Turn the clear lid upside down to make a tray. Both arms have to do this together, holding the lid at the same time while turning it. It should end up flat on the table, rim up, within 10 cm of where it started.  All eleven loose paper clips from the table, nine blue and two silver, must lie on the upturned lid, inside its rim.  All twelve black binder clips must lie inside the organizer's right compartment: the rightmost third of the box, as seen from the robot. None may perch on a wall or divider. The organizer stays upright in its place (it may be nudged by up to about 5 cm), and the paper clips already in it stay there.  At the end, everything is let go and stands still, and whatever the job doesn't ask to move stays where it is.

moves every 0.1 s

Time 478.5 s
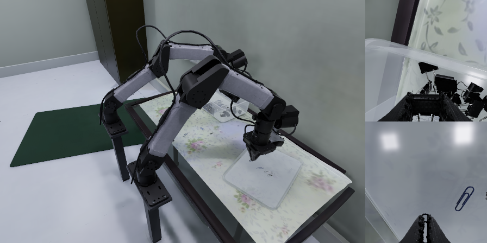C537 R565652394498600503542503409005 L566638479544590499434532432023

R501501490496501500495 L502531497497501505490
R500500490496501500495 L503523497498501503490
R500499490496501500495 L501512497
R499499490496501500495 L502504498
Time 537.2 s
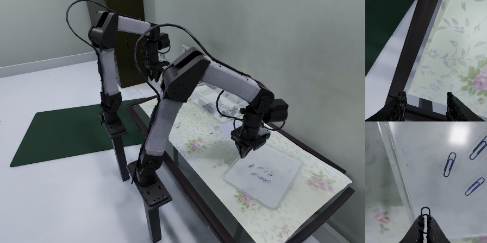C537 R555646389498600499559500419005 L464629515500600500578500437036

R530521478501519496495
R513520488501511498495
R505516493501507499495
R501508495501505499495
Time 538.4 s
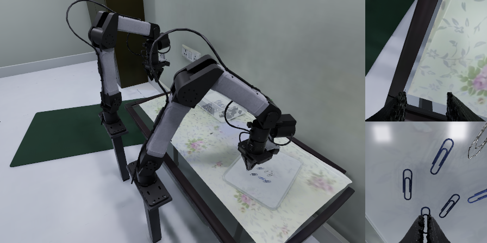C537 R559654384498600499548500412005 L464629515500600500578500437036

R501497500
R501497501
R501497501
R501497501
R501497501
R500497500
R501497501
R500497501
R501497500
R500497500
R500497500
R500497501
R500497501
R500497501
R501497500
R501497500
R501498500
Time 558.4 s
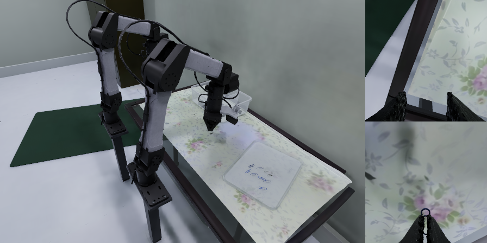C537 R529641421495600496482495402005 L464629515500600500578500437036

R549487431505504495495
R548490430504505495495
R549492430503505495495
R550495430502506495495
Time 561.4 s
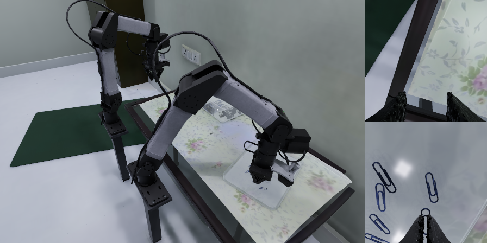C537 R561654370498600500456499410005 L464629515500600500578500437036

R502497500
R501497500
R500498500
hold
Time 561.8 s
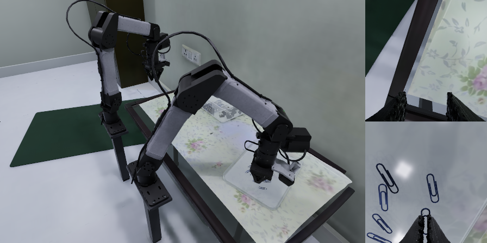C537 R562653370498600500456499410005 L464629515500600500578500437036

hold
hold
hold
R492492501501500504524
R484483501501501507524
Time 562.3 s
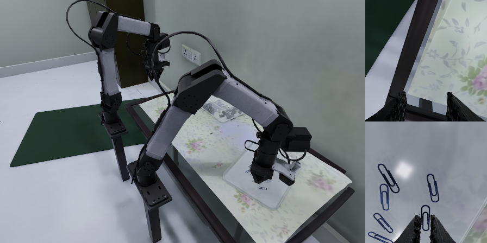C537 R562652369499600500455499410019 L464629515500600500578500437036

R488468506501502503518
R491457512500503499500
R473464533500500500500
R451477552500498503500
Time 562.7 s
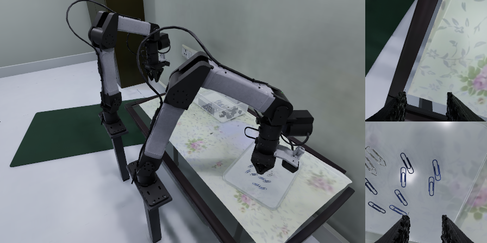C537 R561639374506600500456502410028 L464629515500600500578500437036

R432492567500496507500
R423502567500496510500
R427506563499498508500
R430507560499499507500
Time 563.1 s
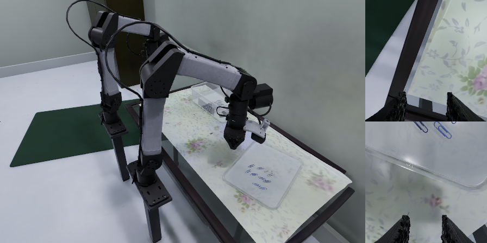C537 R542635397505600501466503406028 L464629515500600500578500437036

R432509561499499506500
R434511560499499506500
R434516559498499506500
R434518558498499505500
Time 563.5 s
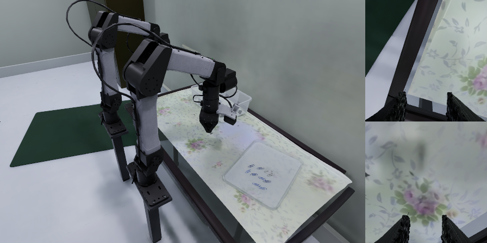C537 R522635420503600502477503403028 L464629515500600500578500437036

R435521557498498504500
R437523557498498503500
R439529555497497504500
R441534554495497504500
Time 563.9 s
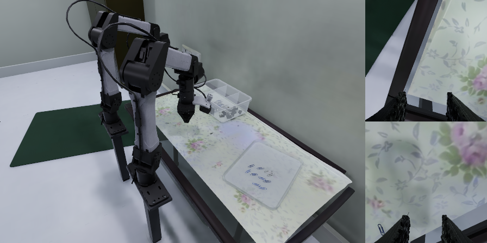C537 R501639439501600503489503401028 L464629515500600500578500437036

R449531551495497503500
R454526549497497502500
R463522540497498501500
R467522532496498501500
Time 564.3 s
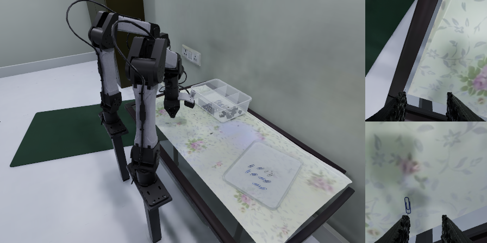C537 R488644454500600502497502400028 L464629515500600500578500437036

R475520522496499501500
R480520515495500501500
R488517506495501501500
R492516501495501501500
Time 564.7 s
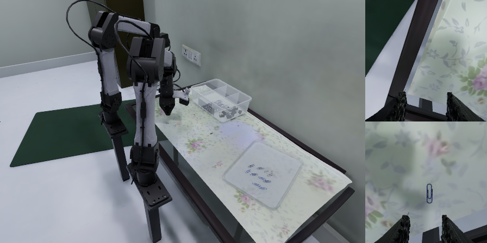C537 R482645461500600503500503400028 L464629515500600500578500437036

R494516497495502501500
R494516497495501501500
R494515497495501501500
R494516496495501501500
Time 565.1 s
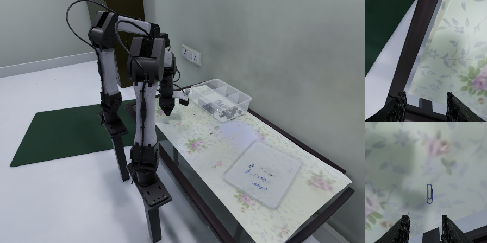C537 R482646461500600503500503400028 L464629515500600500578500437036

R495513497495501501500
R496509498497501501500
R498504498
hold
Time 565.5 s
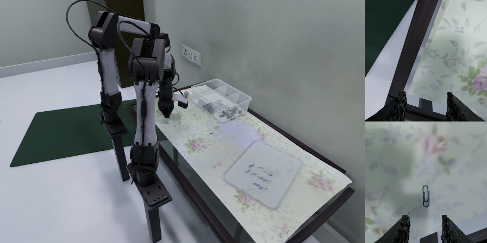C537 R481649460500600499499499400028 L464629515500600500578500437036

hold
hold
R501509503501499500500
R502517507503499500500
R502524504501499500500
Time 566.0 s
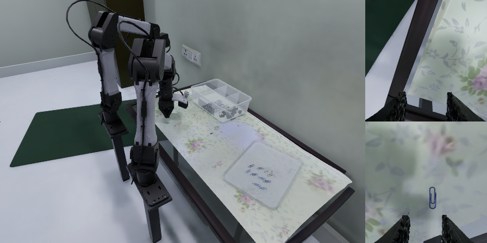C537 R481651462500600501498501400028 L464629515500600500578500437036

R501529497
R500526492497500500500
R500521491497499500500
R500513494
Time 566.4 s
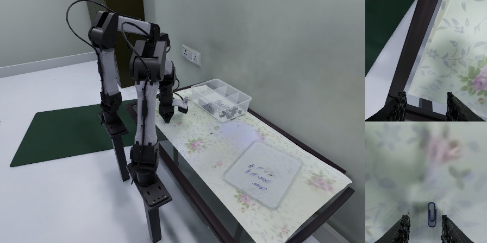C537 R481657462499600500498500400028 L464629515500600500578500437036

R500509494
R500508493
R500507493
R500507492
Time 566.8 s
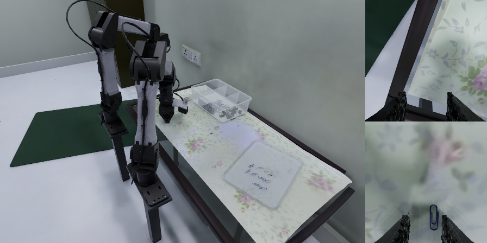C537 R481657462499600501498501400028 L464629515500600500578500437036

R500507493
R500506493
R500504496
R501501498
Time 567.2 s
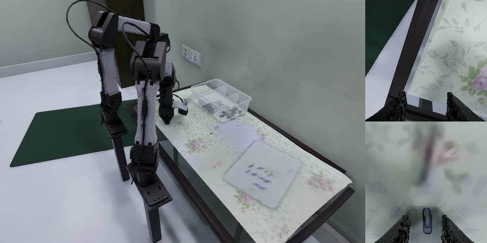C537 R481659461499600499499499400028 L464629515500600500578500437036

R501501498
R501502498
R501501498
R501501498499500500471
R501501498499500500471
R500501497499500500489
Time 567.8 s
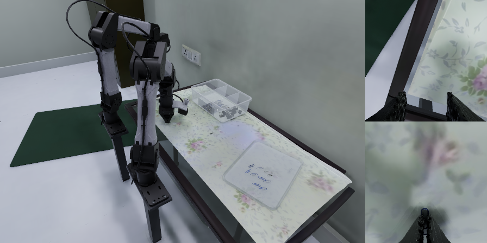C537 R481659461499600500499500400006 L464629515500600500578500437036

R500501497499500500495
R501501497499500500495
R500501497499500500495
R500501498
R501501497
R501501497
R500501497
R499492487494500501495
R497482476490500502495
R500462484494498501495
R504442497500496500495
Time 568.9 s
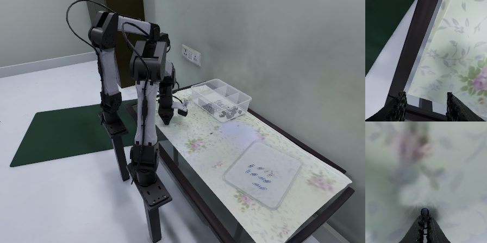C537 R480657457498600492500492400005 L464629515500600500578500437036

R524437487505499499495
R541440467507502499495
R556454439503506499495
R559469426499507500495
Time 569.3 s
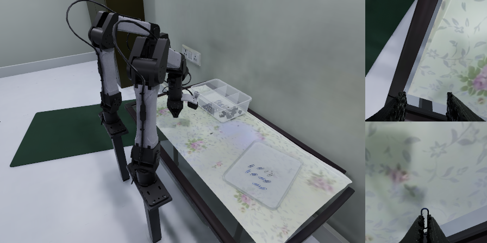C537 R491644451499600499497499400005 L464629515500600500578500437036

R555478426499506500495
R554480430500504500495
R555481432501504499495
R555483434502504498495
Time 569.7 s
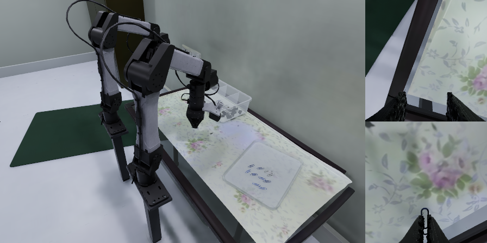C537 R511640428498600498484498401005 L464629515500600500578500437036

R554487433501504498495
R554490433501505498495
R553493433501506498495
R555496434500506498495
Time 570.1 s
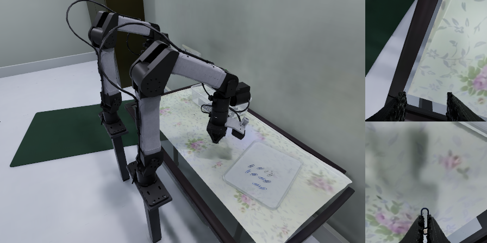C537 R531640402497600499469498405006 L464629515500600500578500437036

R559499437500506498495
R564499439501507497495
R565501445501507493495
R565502450501508490495
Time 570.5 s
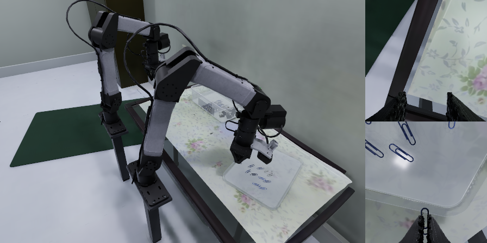C537 R548645381495600500457498410006 L464629515500600500578500437036

R548511466500505492495
R534518477500503494495
R518518488500501497495
R510514493500500497495
